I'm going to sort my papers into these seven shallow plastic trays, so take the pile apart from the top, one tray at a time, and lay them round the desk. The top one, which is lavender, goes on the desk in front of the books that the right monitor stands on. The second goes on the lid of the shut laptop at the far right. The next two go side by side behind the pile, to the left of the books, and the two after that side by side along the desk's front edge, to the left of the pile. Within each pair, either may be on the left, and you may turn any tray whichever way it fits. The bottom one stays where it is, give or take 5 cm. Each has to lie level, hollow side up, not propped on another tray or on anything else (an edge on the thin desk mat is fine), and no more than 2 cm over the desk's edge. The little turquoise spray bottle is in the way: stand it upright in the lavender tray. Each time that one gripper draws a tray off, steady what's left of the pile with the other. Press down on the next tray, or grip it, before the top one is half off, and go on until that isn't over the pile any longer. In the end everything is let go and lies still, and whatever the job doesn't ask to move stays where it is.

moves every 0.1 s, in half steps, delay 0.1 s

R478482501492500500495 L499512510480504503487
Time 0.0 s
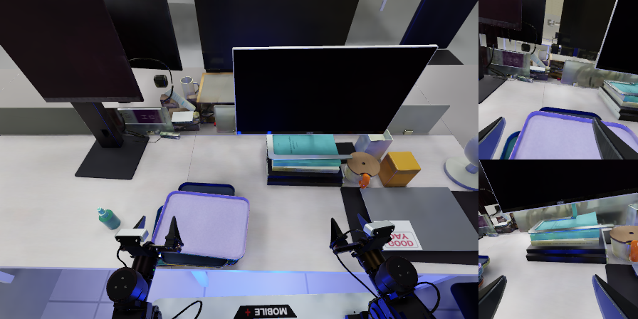C551 R573665328476505597596519523088 L441655326511496599598482489087

R456466504482502501495 L499526518458508506487
R432438506474508503488 L503530522448512507480
R417428509466512502490 L505532520445514509486
R401438510458514504484 L505534518445514509481
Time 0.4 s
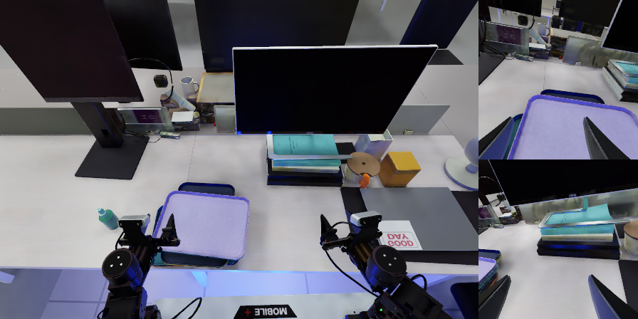C551 R558655328474522594595521521076 L440660331515527595598482490064

R393458508452516503488 L503534516447514509487
R386484506448514503482 L503534516445514509481
R382500503446514503487 L501532516445514509486
R380520503444512503482 L501532514445514509481
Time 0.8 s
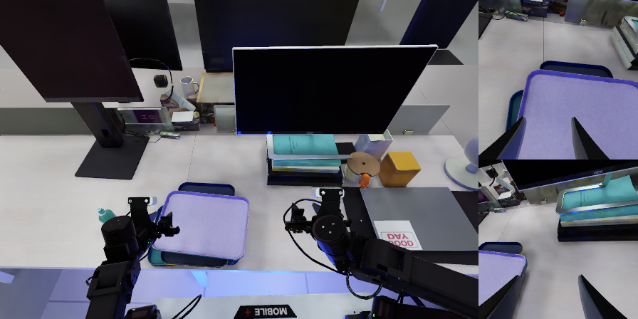C551 R534649331480552583596526506053 L440666335519560578598483489039

R378534499444510503487 L501532512445512509487
R392552498448508501485 L501532512445512509480
R404564497454508501490 L499532510445512509486
R430558496466506500491 L497534510444512507480
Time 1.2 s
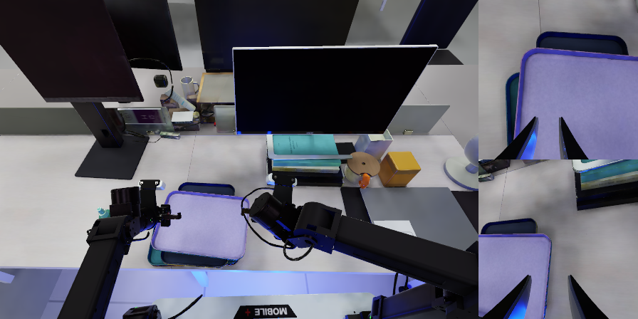C551 R511658332483576563596527493033 L440672339520584550598484488014

R448546497474506501495 L497532510444512507486
R470540498484504501500 L500520500464508506500
R482546497490502501500 L501508490484504503500
R492530500 L501498490
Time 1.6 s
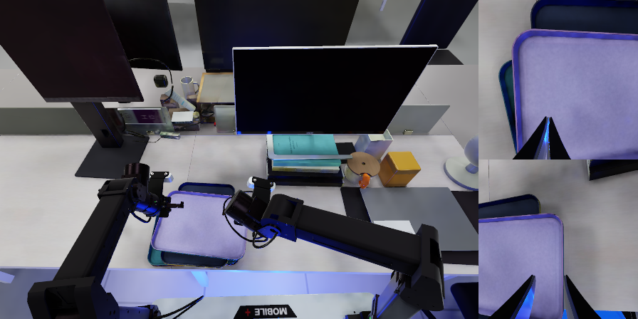C551 R503668331484583553596526488029 L440676340519594528598484487000

R496510502 L500498496
R500498502
hold
hold
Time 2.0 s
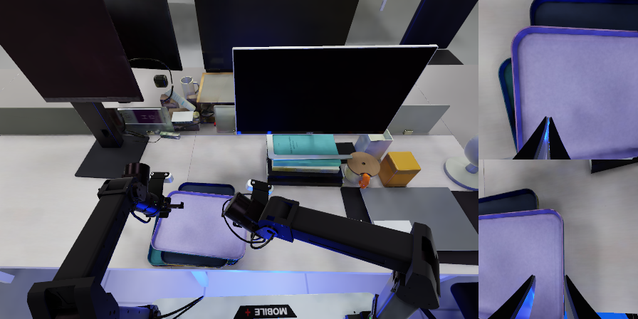C551 R503669331484584552596526487029 L440676340519594527598484487000

hold
hold
hold
R500526498
R498552498
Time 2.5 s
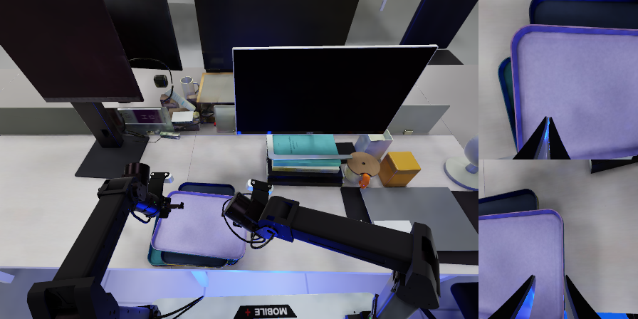C551 R503671331484584552596526487029 L440676340519594527598484487000

R496572498
R492578500
R492564502
R492544502
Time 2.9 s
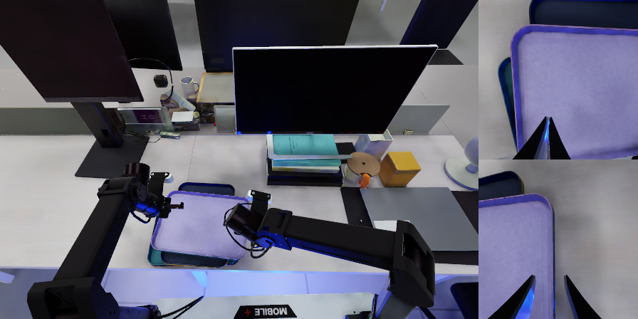C551 R503685330485584552596525487029 L440676340519594527598484487000

R494520504
R496508502
hold
hold
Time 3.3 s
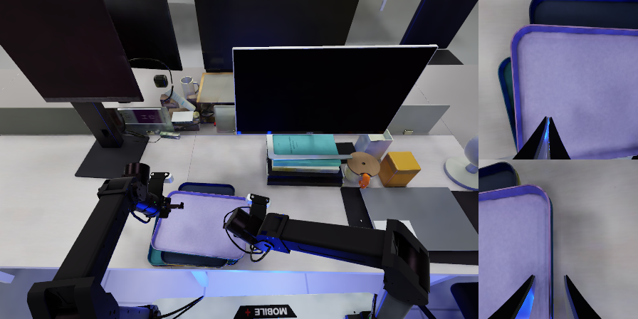C551 R503687331484584552595527487029 L440676340519594527598484487000

R500502500500500498472
R500502500500500498472
R500500500500500500486
hold
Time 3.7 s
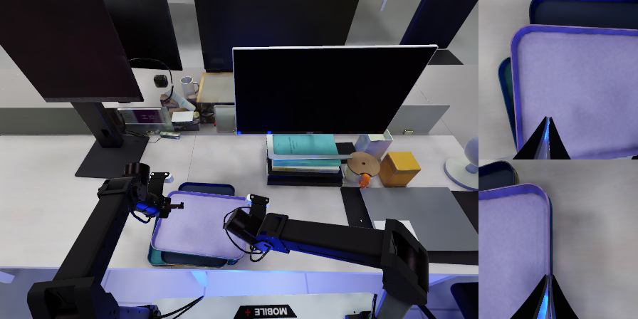C551 R503688331484584552596526487003 L440676340519594527598484487000

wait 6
R500480500
R502460500
R520460497
R536466496
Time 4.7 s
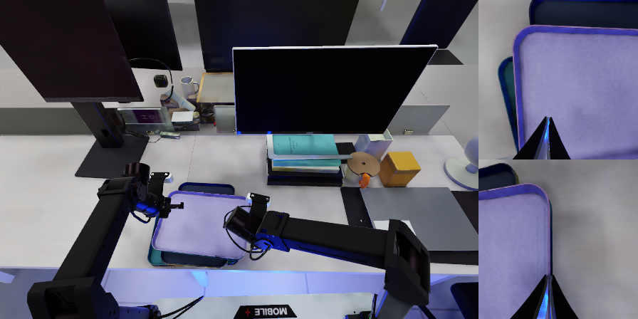C551 R504684330485584552596525487003 L440676340519594527598484487000

R566482494
R589492491
R583494493
R564492494504498506499
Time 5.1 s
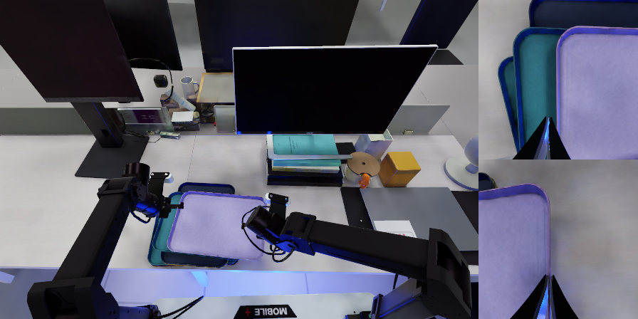C551 R521682328487585551596523486003 L440676340519594527598484487000

R528492498504498506499 L498526498
R502492502502498506499 L496552498
R490494503502500506499 L496566500
R490494503502500506499 L496564504
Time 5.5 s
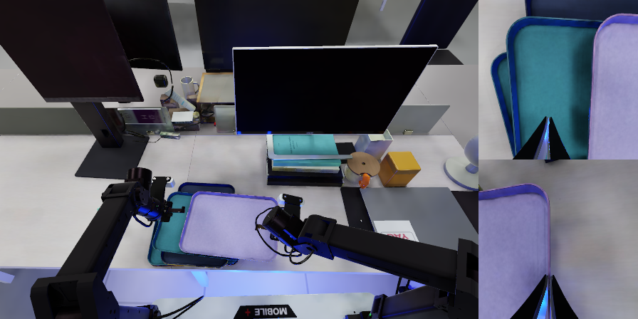C551 R526682327486585552596524487003 L440684338519595525598484487000

R492494506502500506499 L496548506
R492494506502500506499 L498530506
R492496502 L498522506
R496498500 L500522504
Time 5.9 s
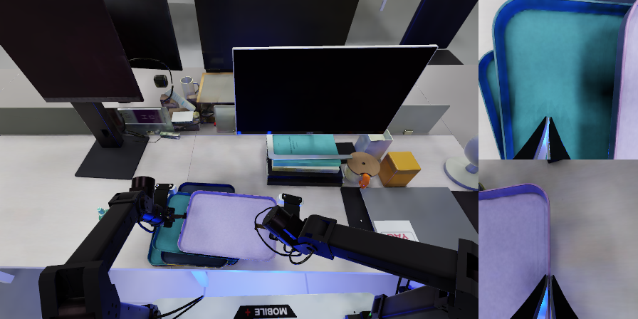C551 R525682327485584552596526487003 L440691339519595526598484486000

R498498502 L500522502
L498526500
L496524498
L494524496
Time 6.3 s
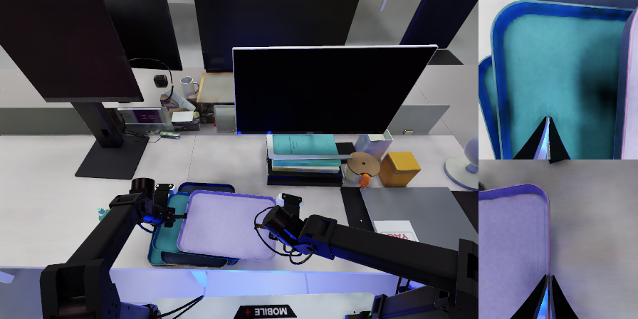C551 R525682327484584552596526487003 L440692340521593529597482486000

L494524492496500504500
L494524492496500504500
L493524490494498504500
L493524490494498506500
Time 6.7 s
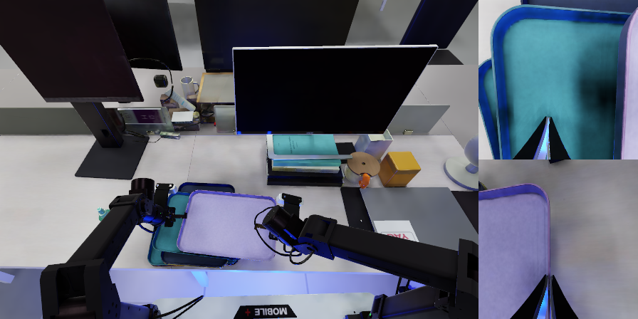C551 R525682327484584552596526487003 L440692341522593530597482485000

L493524490494498506500
L495522490494498506500
L495524490494498506500
L495524490494498506500
L495524490494500506500
L493524490494500506500
L493524490492498504500
R528502504 L495522490492498504500
R556502507500498500499 L493524488494498506500
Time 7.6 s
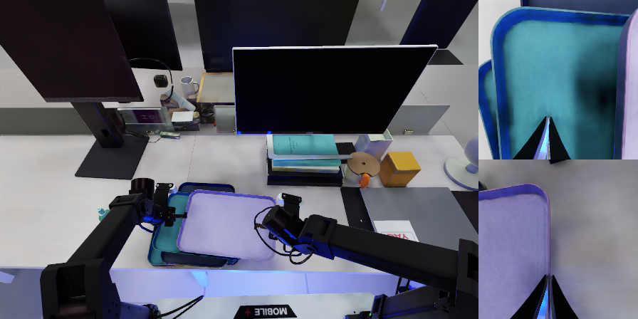C551 R526681327483584552596527487003 L440692341522593530597481485000

R594502511500496498499 L493524486494498506500
R611504512500492498499 L493524488492498506500
R620504511500490498498 L493524488492498506500
R618504511500488500498 L493522486492498506500
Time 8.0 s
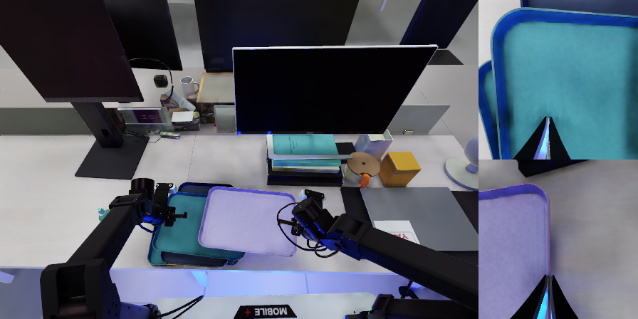C551 R544681330483583553596527487003 L440692341522593531597482485000

R616504511498488500498 L493524486492498506500
R614506508498486500498 L493524486492498506500
R610510504496484500498 L493524486492498506500
R606512502496484500498 L493524486492498506500
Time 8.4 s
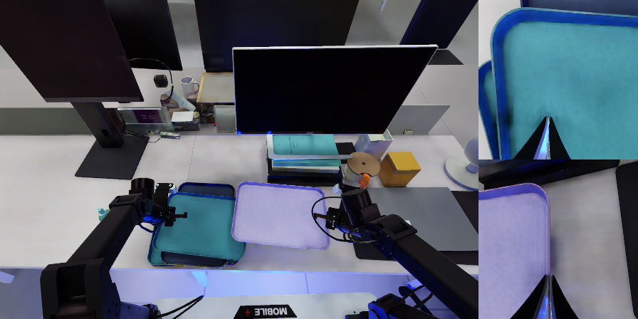C551 R572681335483583553596526489003 L440692341522593531597481485000

R586520501496484502498 L493524486492498506500
R568528498496484504498 L493524486492498506500
R542558496498484506498 L493524486492498506500
R526582497500486506499 L493524486492498506500
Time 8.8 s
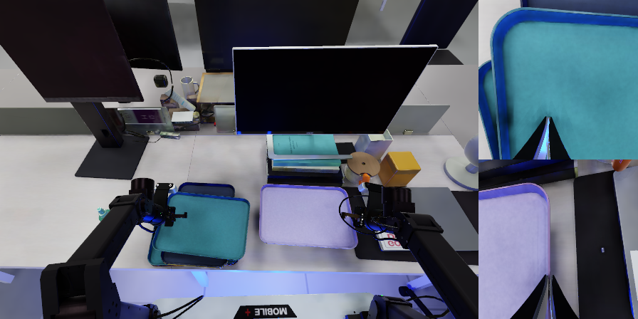C551 R588685336483584552597525492003 L440692341522593531597481485000

R508586498500490506498 L493498486492498506500
R496572502502492506499 L493472486492498506500
R488552501502494506498 L497452474494498506500
R486540499502494508499 L504440472500500506500
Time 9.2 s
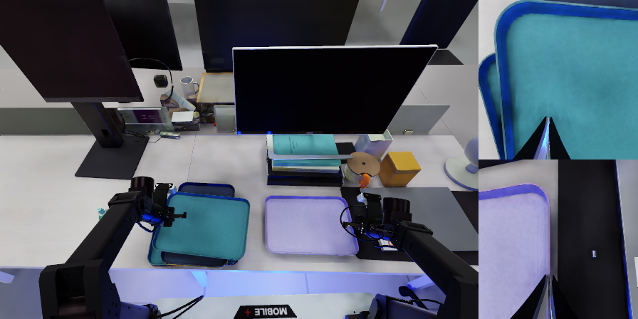C551 R592701336482584550597524495003 L440687339520594528598483486000

R486524497502496508498 L511458441499500510500
R486512495500496508499 L519476415499498514500
R488506493498496506499 L524486395497496518500
R488506491498498506498 L522488389499494520500
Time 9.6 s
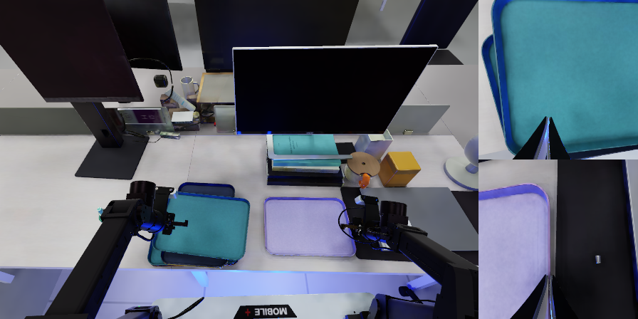C551 R592703337481583552597525496003 L444680325514595529598491483000

R488506491498498506517 L515492405499494518500
R488506491498498506517 L508496424499492514500
R492504492496498504512 L500502458497492510500
R498506492 L495504484498494506500
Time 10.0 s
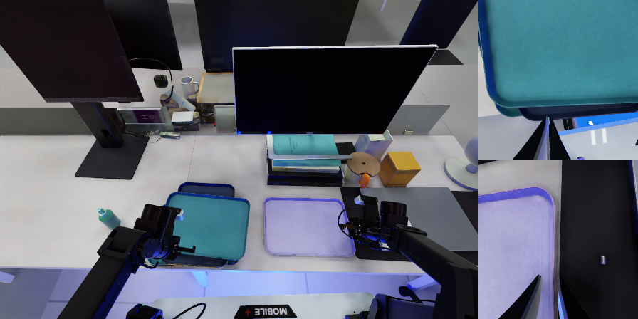C551 R591703336478583552596527497018 L448678310507595529599498483000

R498506492 L492504498500496504500
R500504496 L494504500
R500502496 L494502500
L494502502
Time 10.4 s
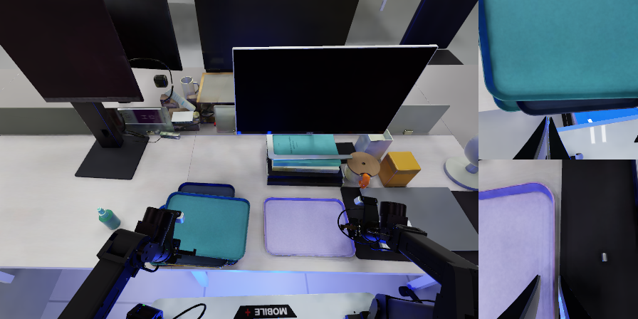C551 R591704336478583551596528496018 L448678310506595529599499484000

L496502502
hold
hold
hold
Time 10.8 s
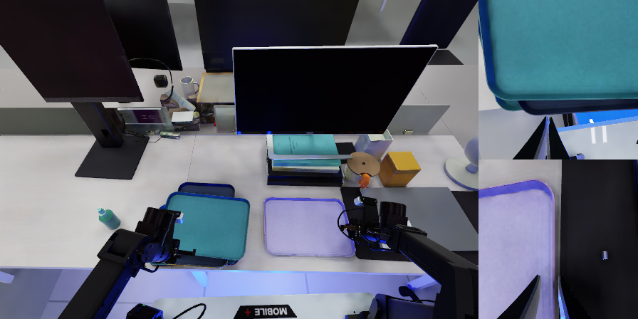C551 R591704335478584550596528496018 L447678310505595529599500485000

hold
R500472500
R500444500
R480436501502500500500
R460448494500502500500
R424460490502506500500
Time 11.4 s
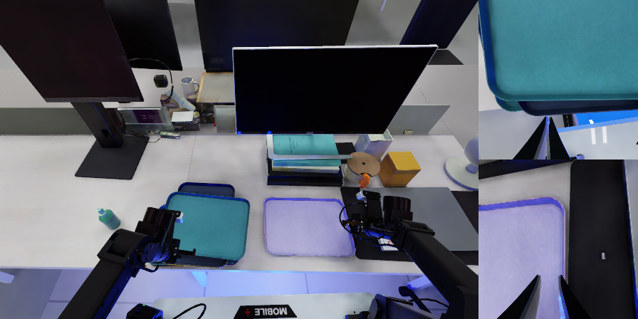C551 R587693336478583552596527498018 L447678310505595530599500485000

R400462492504510498500
R384462491506514500500
R382462493508518500500
R380458497510518501500
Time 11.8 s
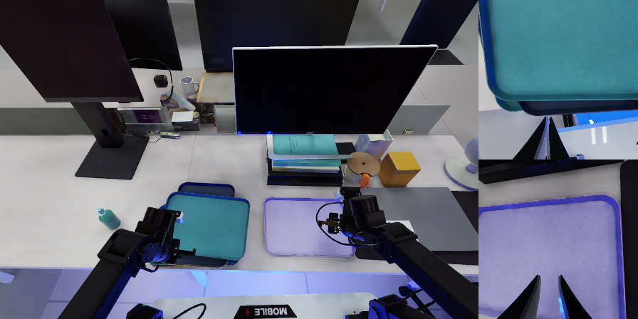C551 R563686333479581555596527498018 L447678310505595530599500485000

R382458499510520501500
R382458499510520501505
R382458499512518499505
R382458497512518499500
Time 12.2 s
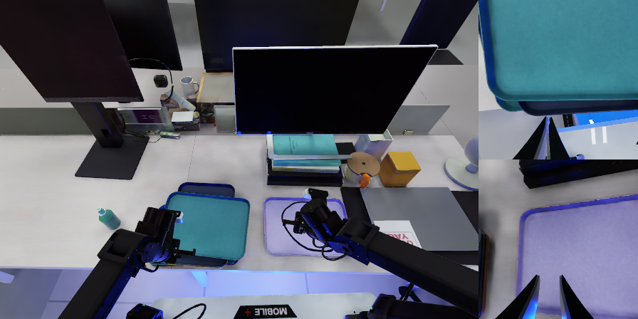C551 R537678332483578560596526494022 L447678310505595530599500485000

R382458497512516499500
R386460498512516499500
R392462498510516499500
R420470500510514499500
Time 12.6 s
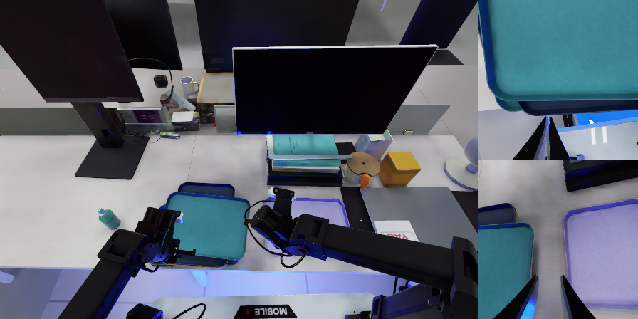C551 R515672331486575565596526490023 L447678310505595530599500485000

R442478501508510498500
R466502504506508496500
R478520505506506498500
R492518506506504498500
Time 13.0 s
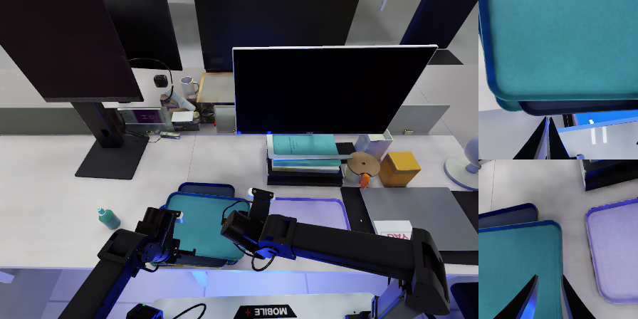C551 R503671330490574567596526486023 L447678310505595530599500485000

R498502506506504500500
R502494506506504500500
R502496506
R502496506
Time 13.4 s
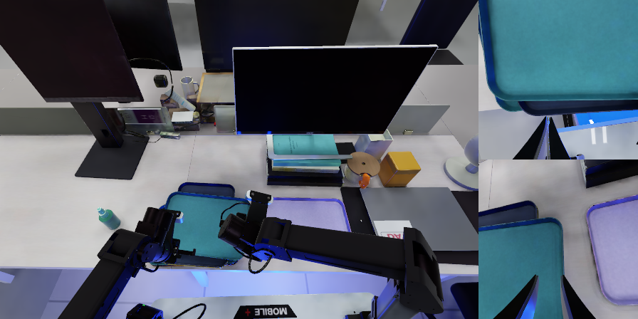C551 R502672330490573568595527486023 L447678310505595530599500485000

R502496506
R502496504
R500498504
hold
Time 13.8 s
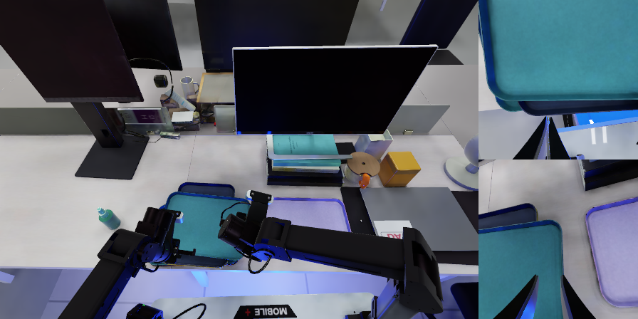C551 R503672331491572569595526486023 L447678310505595529599500485000

hold
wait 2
R500526500
R498552500
R500576500498498498500
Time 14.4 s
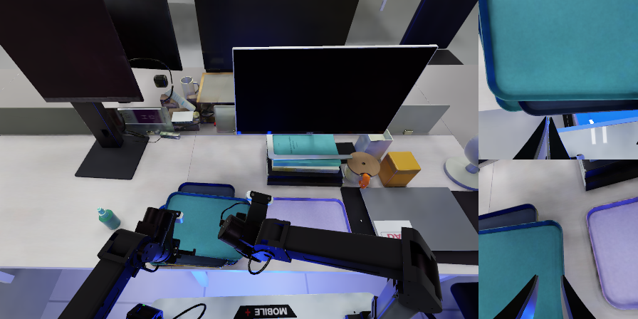C551 R503676331491571569595526486023 L447678310505595529599500485000

R498582502
R496566502
R496548500
R494522500
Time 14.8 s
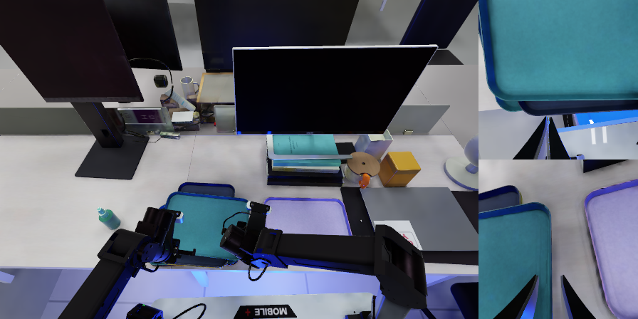C551 R503689331491571570595526485023 L447678310505595529599500485000

R496510498
R498506498
R500506496
R500506496498498500478
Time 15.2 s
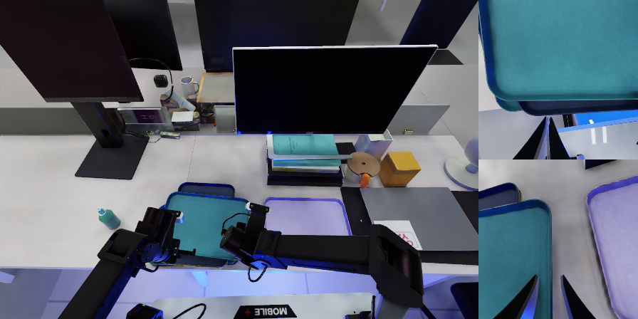C551 R502690331491571570595527485023 L447678310505595529599500485000

R500504498498498500478
R500502498498498500490
hold
hold
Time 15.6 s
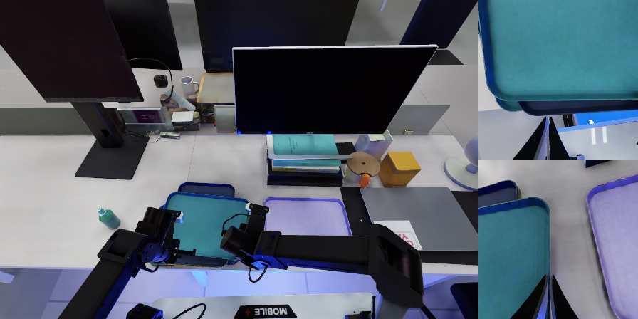C551 R503690331490572569595526486003 L447678310505595529599500485000

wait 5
R500482500
R500464500
R511460513
R522460529506502502498
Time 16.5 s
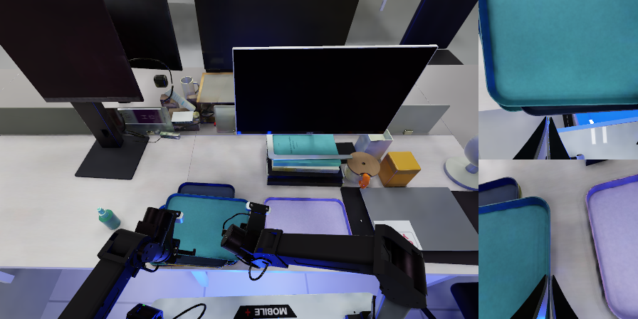C551 R503688330490574566596524487003 L447678310505595529599500485000

R535470546508504502498
R541478556508504502498
R522484539508502504498 L498526500
R501482520510502505498 L496552502
